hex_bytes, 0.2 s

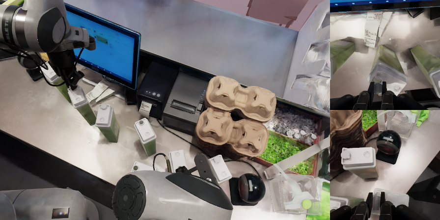R 92 676 84, 43 89 14, 31 0 -95, 17. L -326 678 437, -10 98 -18, 85 -1 -53, 17. Camera 906, 0 89 45, 100 0 0

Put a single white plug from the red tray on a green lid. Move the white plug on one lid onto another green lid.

7FB80382A800800800FFF8177FE820800800800FFB
